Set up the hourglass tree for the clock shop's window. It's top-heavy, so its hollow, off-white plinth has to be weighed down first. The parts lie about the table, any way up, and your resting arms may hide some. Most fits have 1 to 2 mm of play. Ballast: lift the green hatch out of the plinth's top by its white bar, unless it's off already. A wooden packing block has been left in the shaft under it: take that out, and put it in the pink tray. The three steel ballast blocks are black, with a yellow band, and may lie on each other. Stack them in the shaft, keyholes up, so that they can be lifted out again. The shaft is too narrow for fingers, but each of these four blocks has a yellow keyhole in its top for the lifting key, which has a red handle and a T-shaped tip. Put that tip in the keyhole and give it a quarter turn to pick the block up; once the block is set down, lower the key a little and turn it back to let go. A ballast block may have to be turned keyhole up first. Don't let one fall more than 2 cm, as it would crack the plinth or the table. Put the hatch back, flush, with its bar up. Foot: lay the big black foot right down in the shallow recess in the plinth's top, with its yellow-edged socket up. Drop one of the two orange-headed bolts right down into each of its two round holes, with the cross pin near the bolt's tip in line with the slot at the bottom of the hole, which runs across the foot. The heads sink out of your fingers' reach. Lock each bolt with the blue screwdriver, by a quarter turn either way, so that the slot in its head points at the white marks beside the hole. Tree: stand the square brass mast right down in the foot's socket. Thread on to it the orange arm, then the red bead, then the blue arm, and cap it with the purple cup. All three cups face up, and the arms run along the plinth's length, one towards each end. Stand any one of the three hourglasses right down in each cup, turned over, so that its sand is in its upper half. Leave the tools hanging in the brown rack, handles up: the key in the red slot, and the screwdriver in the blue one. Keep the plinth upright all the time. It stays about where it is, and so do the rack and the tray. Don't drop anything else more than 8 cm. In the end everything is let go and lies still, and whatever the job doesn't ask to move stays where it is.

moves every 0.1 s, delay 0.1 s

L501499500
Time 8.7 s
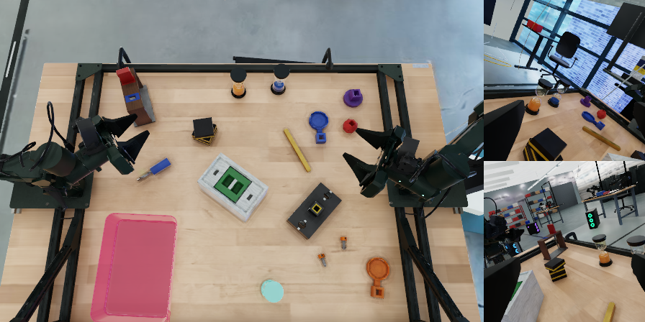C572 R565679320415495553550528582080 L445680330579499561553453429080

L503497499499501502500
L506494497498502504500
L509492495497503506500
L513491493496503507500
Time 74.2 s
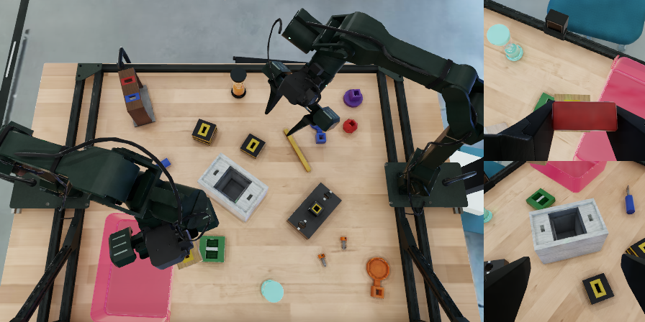C572 R524669325446569452433500575065 L474665257518588456409498459034

L433498459499527501490
L447499473499520501490
L467499485500512500490
L486500495500505500490
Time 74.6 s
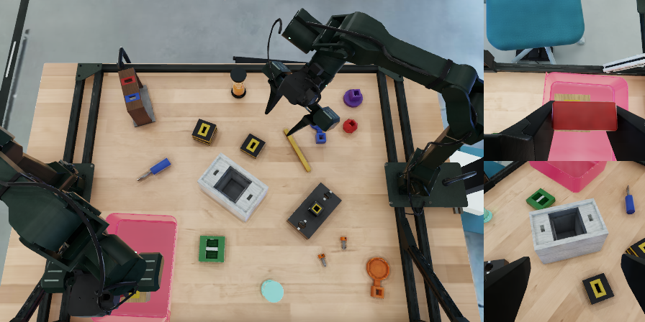C572 R524669325446569452433500575065 L446663238499587451400497498034

L497501500
hold
hold
hold
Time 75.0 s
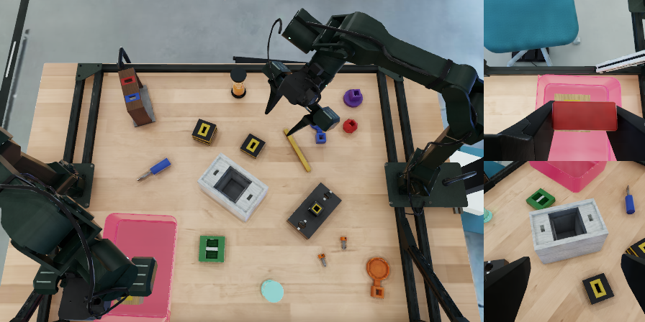C572 R524669325446569452433500575065 L444663238498587451400497500034

hold
L501505499
L502516498
L503531497
L503542498
L501544500
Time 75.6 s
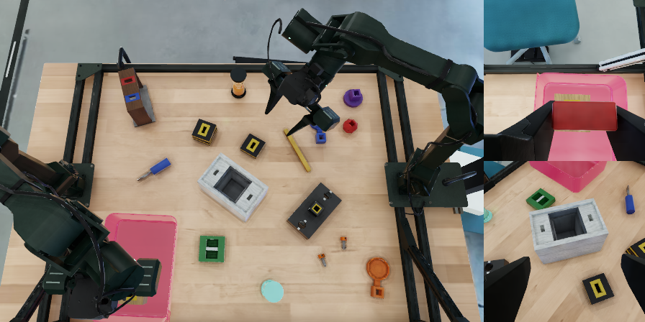C572 R524669325446569452433500575065 L445672237498587451400497500034

L498540502
L498526502
L499511501
hold
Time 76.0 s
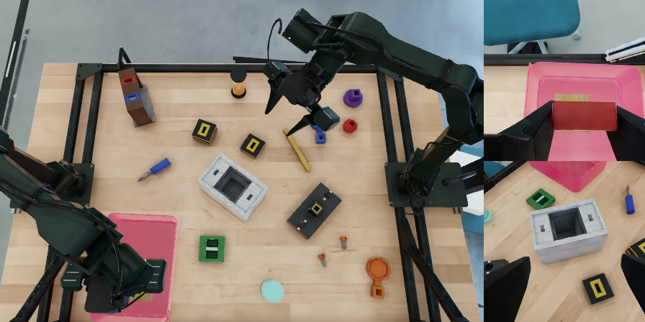C572 R524669325446569452433500575065 L444685238497587451400497500034

hold
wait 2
L500504500
L500507499
L500508500
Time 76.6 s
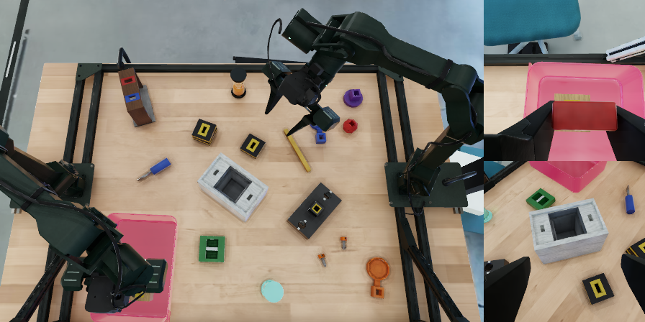C572 R524669325446569452433500575065 L444685238498587451400497500034

L500507501
L499507500
L500507500
L500506500
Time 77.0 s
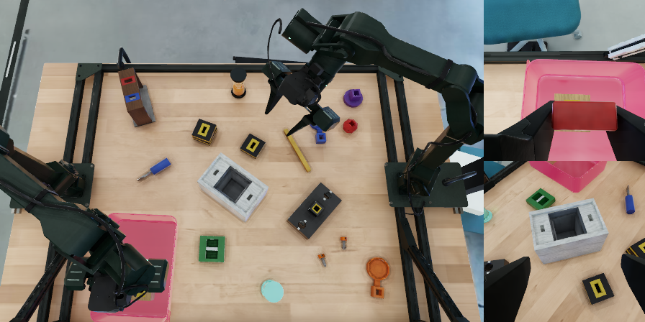C572 R524669325446569452433500575065 L444689238498587451400497500034

L500506501
L500506501
L500505500
L500504500
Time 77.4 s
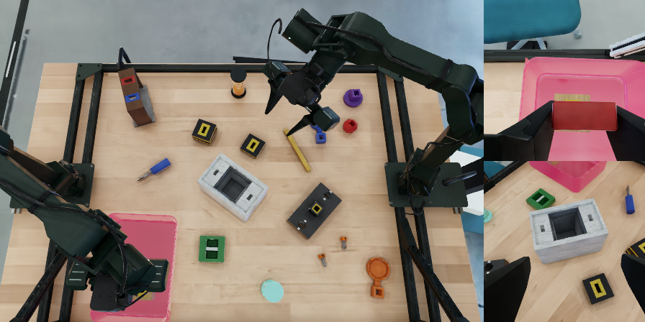C572 R524669325446569452433500575065 L444690238498587451400497500034

L500505500
L500504500
L499505501
L500505500
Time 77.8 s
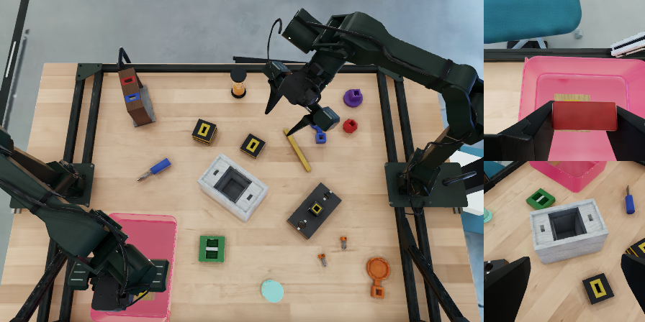C572 R524669325446569452433500575065 L444692238498587451400497500034

L500505500
L500504500
L499505501
L499505501
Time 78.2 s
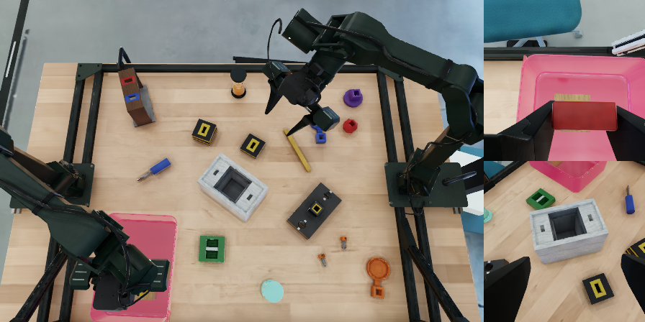C572 R524669325446569452433500575065 L444694238498587451400497500034

L500504500
hold
hold
hold
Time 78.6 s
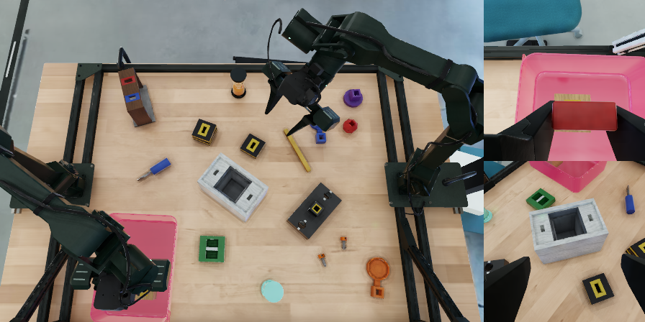C572 R524669325446569452433500575065 L444694238498587451400497500034

hold
L500500500500493500490
L501499500500485500490
L501500501500481500490
L501501501500481500490
L500501501500481500490
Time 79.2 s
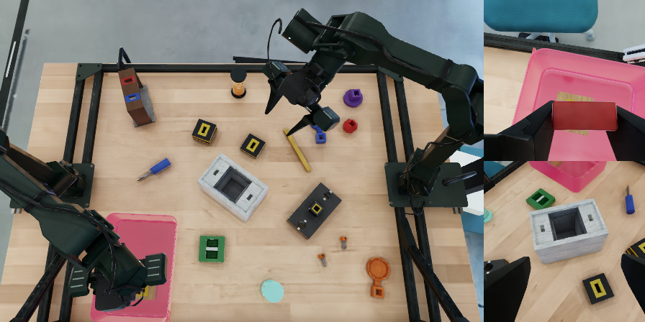C572 R524669325446569452433500575065 L444694238507587452402498481034

L500501500500481501490
L501500501499481501490
L501500501499481500490
L501501501500481500490
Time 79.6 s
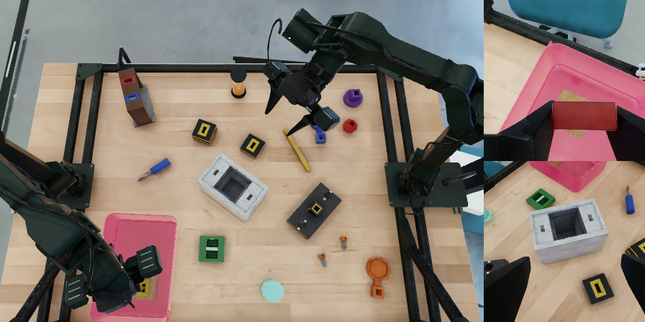C572 R524669325446569452433500575065 L444694237520587455410498457034

L501501501500481500490
L501500501500481500490
L501500501500481501490
L500501501500481501490
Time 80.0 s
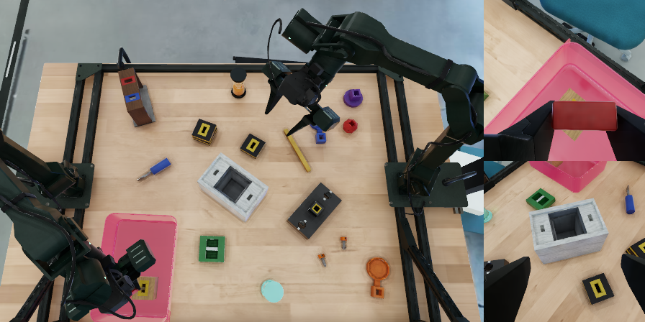C572 R524669325446569452433500575065 L444694237530587461422499438034

L501500501500481500490
L501500501500481500490
L501500501499481500490
L500500501499482500490
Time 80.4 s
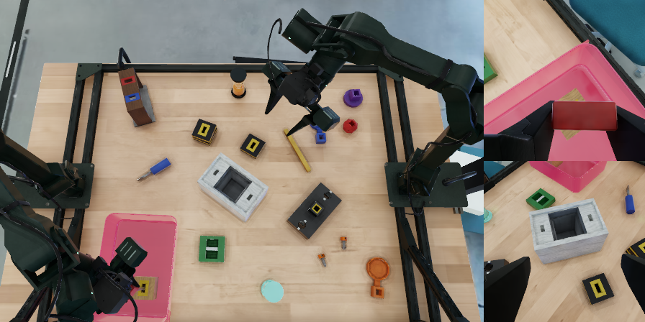C572 R524669325446569452433500575065 L445695237540587472443499418034

L500501501500481500490
L501500501500481500490
L501500501500481500490
L500500501500481500490
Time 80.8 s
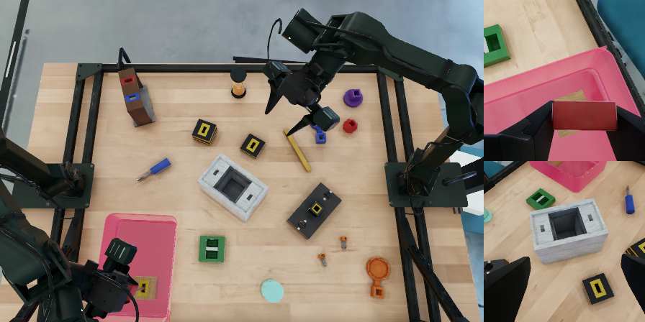C572 R524669325446569452433500575065 L445695237546587483466500406034

L500500501500481500490
L500500501500481500490
L500500501500481501490
L501499501500489500490
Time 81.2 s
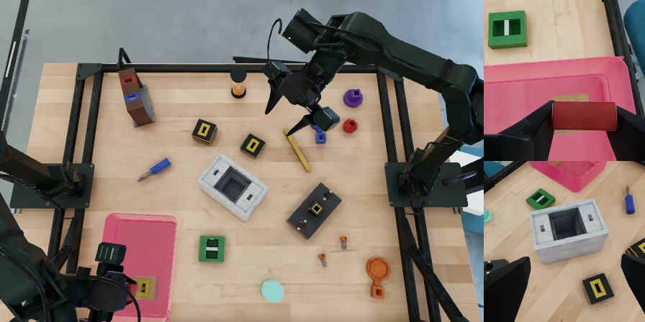C572 R524669325446569452433500575065 L445695237549587496492500400034

L501500501500496500490
L500498501
L500496501
L500493500
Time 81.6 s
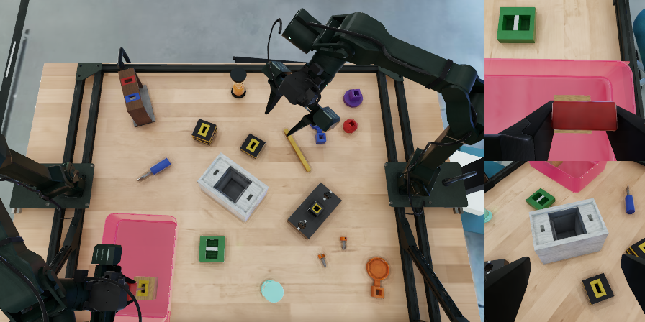C572 R524669325446569452433500575065 L445694237549587500498501400034

L500493500
L500493501
L500494501
L501491501
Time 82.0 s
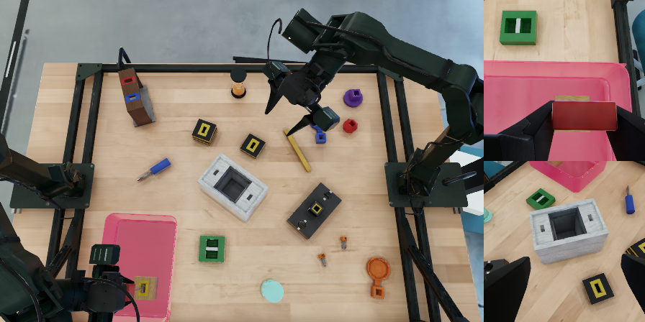C572 R524669325446569452433500575065 L445692237549587500498501400034

L500490500
L500489500
L500489501
L500489501
